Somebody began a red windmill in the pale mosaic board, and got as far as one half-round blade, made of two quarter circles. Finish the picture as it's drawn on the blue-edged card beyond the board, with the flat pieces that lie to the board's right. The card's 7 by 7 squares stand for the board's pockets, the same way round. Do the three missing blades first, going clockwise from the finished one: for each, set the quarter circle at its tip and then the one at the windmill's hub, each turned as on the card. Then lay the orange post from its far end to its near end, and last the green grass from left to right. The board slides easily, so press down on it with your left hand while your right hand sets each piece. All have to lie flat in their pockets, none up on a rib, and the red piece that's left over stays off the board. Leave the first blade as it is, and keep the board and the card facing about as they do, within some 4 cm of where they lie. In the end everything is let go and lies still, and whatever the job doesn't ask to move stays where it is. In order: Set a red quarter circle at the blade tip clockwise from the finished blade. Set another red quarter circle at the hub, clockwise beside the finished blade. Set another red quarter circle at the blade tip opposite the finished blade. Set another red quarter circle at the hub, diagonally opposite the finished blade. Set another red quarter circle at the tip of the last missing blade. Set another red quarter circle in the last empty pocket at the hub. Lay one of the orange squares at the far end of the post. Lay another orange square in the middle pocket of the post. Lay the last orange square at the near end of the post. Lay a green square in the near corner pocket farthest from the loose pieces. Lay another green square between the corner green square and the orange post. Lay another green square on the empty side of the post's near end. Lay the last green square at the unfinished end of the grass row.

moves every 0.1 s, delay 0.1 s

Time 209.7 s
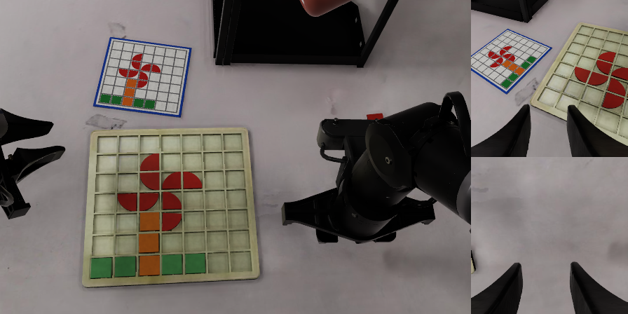C562 R547660306500600504600499503037 L460654333571551548551509415029

done
